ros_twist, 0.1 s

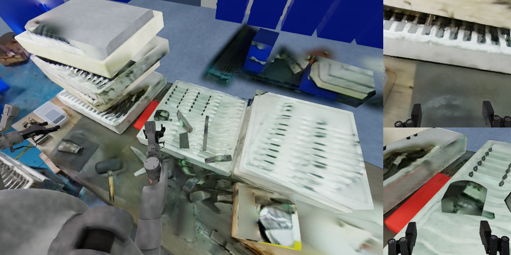R 465 -214 191, 95 17 -28, 17 -98 -2, 71. L 466 319 201, 79 -23 -57, -27 -96 2, 71. Camera 30 -406 888, 53 0 -85, 1 -100 1

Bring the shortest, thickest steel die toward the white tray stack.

right_twist: {linear: {x: 0.033, y: -0.009, z: -0.011}, angular: {x: -0.29, y: 0.21, z: 0.33}}
right_gripper: {position: 0.071}
left_twist: {linear: {x: 0.000, y: 0.000, z: 0.000}, angular: {x: 0.00, y: 0.00, z: 0.00}}
left_gripper: {position: 0.071}
